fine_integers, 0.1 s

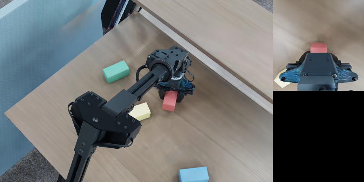R 393 75 41, -1 -1 -100, 53 -85 0, 29. Camera 30 -176 836, 34 35 -87, 71 -70 0
39330,7497,4141,30129,8687,-164,2904

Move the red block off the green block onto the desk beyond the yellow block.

39697,6569,2420,30058,8653,-116,0
